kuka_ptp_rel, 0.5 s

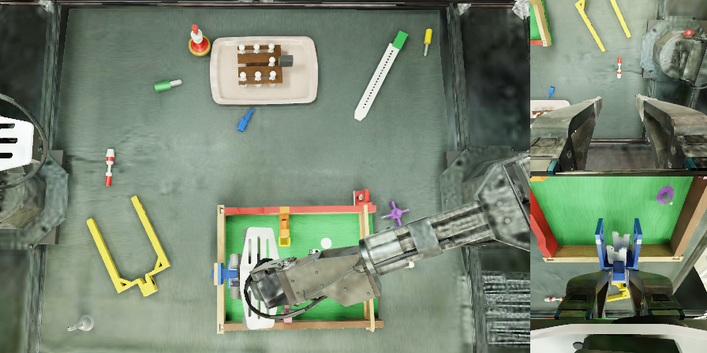R joints 19 21 1 -11 46 -154, -146 38 98, 0 40 -92, -100 0 0, 14. L joints -2 -31 8 0 112 88, 1 294 339, 0 0 -100, 0 100 0, 37. Camera -116 -4 858, 18 -2 -98, 0 -100 2

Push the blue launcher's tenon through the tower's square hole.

R: PTP_REL {A1 -0.25, A2 0.94, A3 -1.54, A4 0.23, A5 0.55, A6 -0.47}
R: GRIP(0.0)
